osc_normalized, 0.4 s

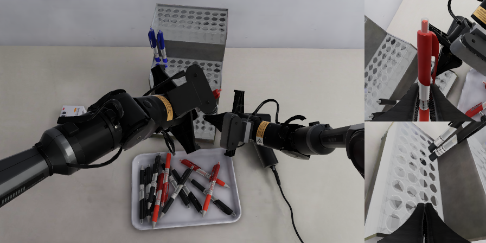R 421 -39 74, 45 80 -39, 75 -10 65, 0. L 344 6 242, 59 -43 -68, -80 -42 -43, 10. Camera 12 5 718, 52 4 -85, 4 -100 -2

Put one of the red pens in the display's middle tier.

[0.001, -0.002, 0.003, -0.006, -0.015, 0.001, 1.00, 0.193, 0.031, 0.195, -0.399, -0.087, 0.188, 1.00]
